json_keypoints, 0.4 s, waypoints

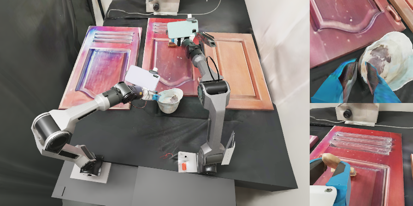R 686 -163 159, 89 11 -44, 12 -99 0, 25. L 322 -49 101, 46 -45 -76, -51 -84 19, 8. Camera -160 -35 883, 48 0 -88, -1 -100 -1
{"right": {"points": [579.4, -175.9, 212.5, 683.6, -140.8, 159.4, 689.0, -185.8, 159.4]}, "left": {"points": [267.2, 5.0, 192.5, 315.2, -61.1, 103.5, 329.3, -37.8, 98.1]}}

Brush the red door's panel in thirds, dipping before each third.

{"right": {"points": [557.9, -174.7, 212.4, 660.9, -152.0, 154.3, 663.4, -171.9, 154.4]}, "left": {"points": [267.4, 5.1, 192.5, 315.6, -60.5, 103.4, 328.9, -38.5, 98.3]}}
